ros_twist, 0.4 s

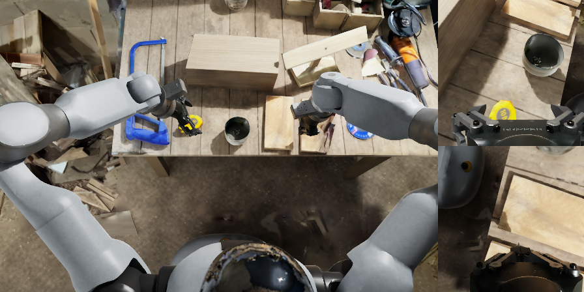R 466 -237 53, -2 6 -100, 97 24 -1, 2. L 498 110 100, 12 -44 -89, -94 -33 4, 101. Camera 67 42 1169, 30 0 -95, 0 -100 0

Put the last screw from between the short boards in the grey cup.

right_twist: {linear: {x: 0.008, y: 0.164, z: 0.059}, angular: {x: 0.36, y: -0.06, z: -0.66}}
right_gripper: {position: 0.000}
left_twist: {linear: {x: 0.000, y: 0.000, z: 0.000}, angular: {x: 0.00, y: 0.00, z: 0.00}}
left_gripper: {position: 0.102}
